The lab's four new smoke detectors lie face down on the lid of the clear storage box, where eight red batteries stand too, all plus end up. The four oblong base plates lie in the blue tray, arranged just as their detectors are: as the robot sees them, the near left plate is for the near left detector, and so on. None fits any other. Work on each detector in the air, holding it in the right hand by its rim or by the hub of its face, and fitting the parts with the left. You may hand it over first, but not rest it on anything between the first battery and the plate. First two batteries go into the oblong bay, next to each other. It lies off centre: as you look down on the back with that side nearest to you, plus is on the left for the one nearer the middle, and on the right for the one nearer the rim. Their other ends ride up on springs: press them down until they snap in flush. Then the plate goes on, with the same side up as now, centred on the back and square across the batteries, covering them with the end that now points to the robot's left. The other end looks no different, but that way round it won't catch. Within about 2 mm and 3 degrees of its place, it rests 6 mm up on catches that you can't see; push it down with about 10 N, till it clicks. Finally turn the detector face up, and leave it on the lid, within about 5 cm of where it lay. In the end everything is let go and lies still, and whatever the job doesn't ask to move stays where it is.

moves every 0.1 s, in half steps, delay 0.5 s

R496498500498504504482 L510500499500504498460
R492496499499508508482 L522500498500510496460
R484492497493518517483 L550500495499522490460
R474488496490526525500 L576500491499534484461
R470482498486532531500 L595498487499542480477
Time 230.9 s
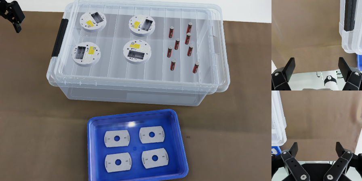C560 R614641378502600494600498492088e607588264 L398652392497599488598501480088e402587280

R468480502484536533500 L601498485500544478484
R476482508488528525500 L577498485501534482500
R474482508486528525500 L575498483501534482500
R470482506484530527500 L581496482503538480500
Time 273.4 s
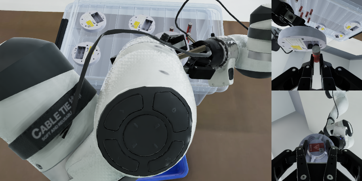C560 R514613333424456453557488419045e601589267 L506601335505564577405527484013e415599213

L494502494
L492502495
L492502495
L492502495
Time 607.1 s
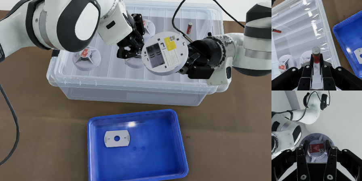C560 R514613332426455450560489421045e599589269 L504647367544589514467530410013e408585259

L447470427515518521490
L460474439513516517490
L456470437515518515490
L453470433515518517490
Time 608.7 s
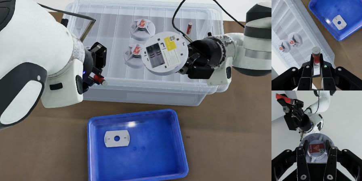C560 R514613332426455450560489421045e599589269 L475631333519592535441539430013e390595218

L583374514534524530490
L594390528530524532490
L603432539528522532490
L607462547524520530490
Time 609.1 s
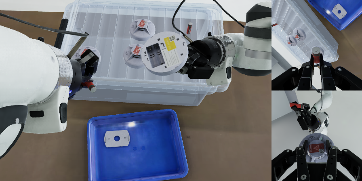C560 R514613332426455450560489421045e599589269 L473617325514584552429545446013e387601210

L593482544520518523490
L581490539515516519490
L568490531513514517490
L560488526511512515490
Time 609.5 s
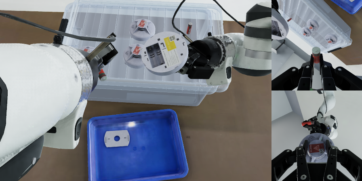C560 R514613332426455450560489421045e599589269 L481603324509574566420545460013e390600210

L554486522509510511490
L550486521507508510490
L541486519505506508490
L539486519504506506490
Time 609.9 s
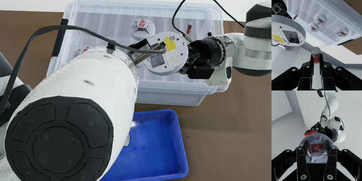C560 R514613332426455450560489421045e599589269 L493602329505567574413540471013e397597214

L539486519504506506490
L541486519504506506490
L541488517504506506490
L537486515
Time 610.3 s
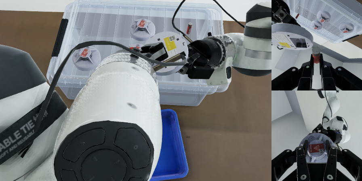C560 R514613332426455450560489421045e599589269 L498602330504562578410536476013e400596215

L531486516
L525484514
L523484514
L523484514
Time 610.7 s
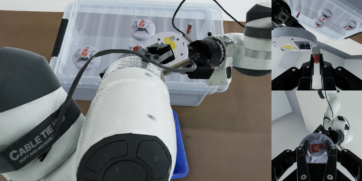C560 R514613332426455450560489421045e599589269 L500603331503560580408533479013e402596215

L523484512
L521488513
L517492509
L510498505
